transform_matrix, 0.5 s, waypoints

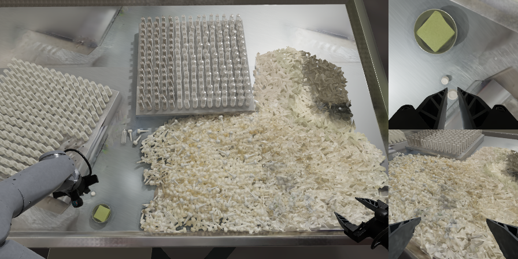R 252 -491 205, 69 43 -59, 50 -86 -4, 82. L 337 341 70, 1 0 -100, -38 92 -1, 12. Camera 66 -44 1157, 42 0 -91, 0 -100 -1
right matrix: 0.525 0.500 0.689 0.252 0.262 -0.865 0.428 -0.491 0.810 -0.044 -0.585 0.205; gripper: 0.082
left matrix: -0.925 -0.381 0.013 0.337 -0.381 0.925 -0.004 0.341 -0.010 -0.009 -1.000 0.070; gripper: 0.012

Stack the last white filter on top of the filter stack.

left matrix: -0.866 -0.500 0.006 0.350 -0.500 0.866 -0.001 0.332 -0.005 -0.004 -1.000 0.044; gripper: 0.007
